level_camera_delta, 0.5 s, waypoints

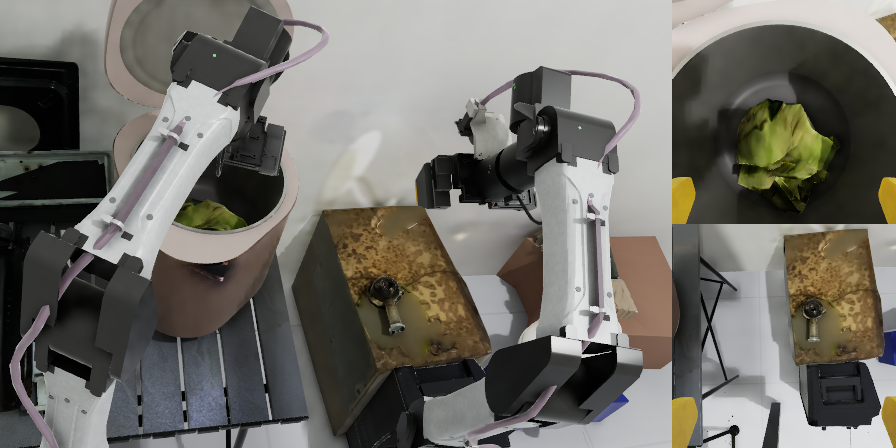R 344 595 604, -8 89 45, 98 -1 21, 94. L 14 606 613, 1 87 50, 100 1 -3, 93. Camera 895, 21 74 64, 96 -27 0

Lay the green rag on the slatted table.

R500500500500500500501 L495525505493501501501
